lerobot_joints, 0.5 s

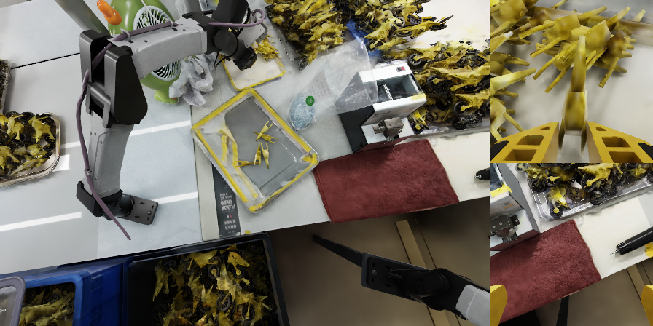R joints -12 77 98 -83 -5 -11, 280 -443 303, 47 -1 -88, 0 -100 1, 94. L joints -24 146 123 -29 1 17, 580 144 37, 56 -25 -79, -60 -78 -18, 18. Camera 78 2 540, 24 13 -96, 23 -97 -7
{"right_j1.pos": -11.8, "right_j2.pos": 77.4, "right_j3.pos": 97.5, "right_j4.pos": -82.7, "right_j5.pos": -4.9, "right_j6.pos": -10.5, "right_grip.pos": 100, "left_j1.pos": -23.8, "left_j2.pos": 145.6, "left_j3.pos": 122.8, "left_j4.pos": -29.4, "left_j5.pos": 0.6, "left_j6.pos": 16.9, "left_grip.pos": 19}

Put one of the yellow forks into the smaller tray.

{"right_j1.pos": -11.8, "right_j2.pos": 77.4, "right_j3.pos": 97.5, "right_j4.pos": -82.7, "right_j5.pos": -4.9, "right_j6.pos": -10.5, "right_grip.pos": 100, "left_j1.pos": -22.7, "left_j2.pos": 146.3, "left_j3.pos": 123.3, "left_j4.pos": -28.8, "left_j5.pos": -0.8, "left_j6.pos": 16.7, "left_grip.pos": 0}
